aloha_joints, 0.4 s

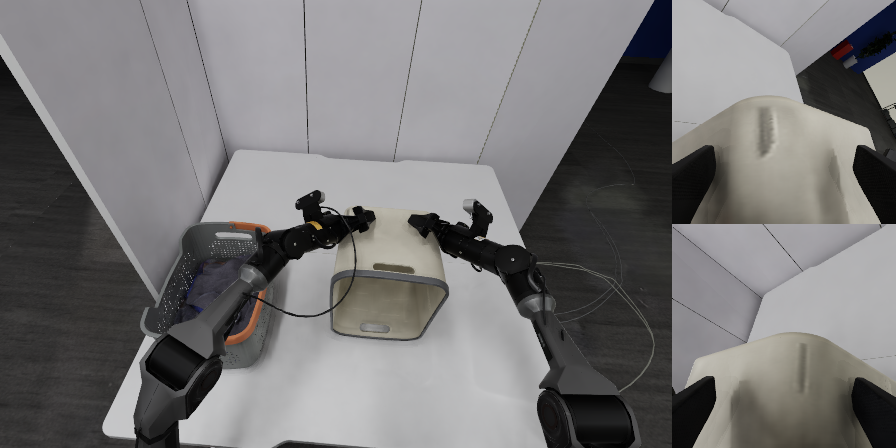R joints 5 102 -92 57 36 -18, 516 -161 355, 74 56 -38, 18 -70 -69, 100. L joints -23 111 -106 -33 26 -13, 514 14 359, 72 -58 -39, -20 -70 68, 100. Camera -66 24 938, 70 3 -71, 8 -100 3
[-0.407, 1.939, -1.850, -0.575, 0.461, -0.229, 1.00, 0.084, 1.775, -1.614, 0.993, 0.620, -0.323, 1.00]

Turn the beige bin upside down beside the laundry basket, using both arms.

[-0.452, 1.930, -1.884, -0.667, 0.423, -0.135, 1.00, 0.123, 1.759, -1.638, 1.079, 0.623, -0.395, 1.00]
